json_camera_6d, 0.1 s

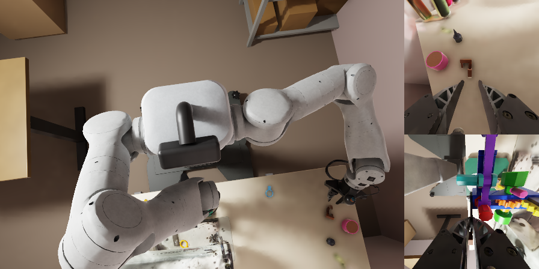R -78 228 886, -27 21 94, 14 97 -18, 4. L 550 279 968, -4 67 74, -92 -31 23, 36. Camera 1047, 0 -16 -99
{"right": {"position": [-0.078, 0.228, 0.886], "rotation": [0.953, -0.086, 0.290, 0.142, 0.974, -0.177], "gripper": 0.004}, "left": {"position": [0.550, 0.279, 0.968], "rotation": [-0.381, 0.678, -0.629, -0.924, -0.308, 0.228], "gripper": 0.036}}

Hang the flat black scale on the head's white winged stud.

{"right": {"position": [-0.077, 0.231, 0.886], "rotation": [0.959, -0.092, 0.267, 0.142, 0.974, -0.178], "gripper": 0.000}, "left": {"position": [0.550, 0.279, 0.968], "rotation": [-0.382, 0.678, -0.628, -0.923, -0.309, 0.228], "gripper": 0.036}}
